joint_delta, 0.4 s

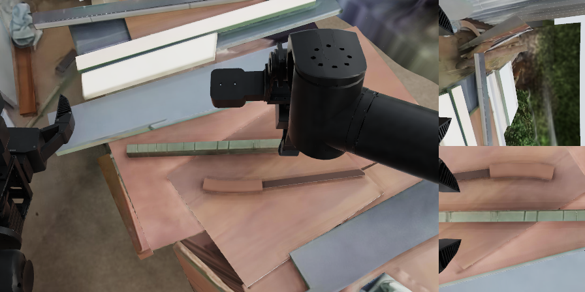R joints -58 -31 80 -86 10 59 67, 480 -165 64, 1 1 -100, 99 -11 1, 59. L joints -1 12 -5 -88 9 10 -3, 578 238 113, 95 -13 -28, -14 -99 -1, 94. Camera 138 -13 908, 36 -4 -93, -12 -99 0

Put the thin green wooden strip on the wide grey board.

R516523502556500463481495
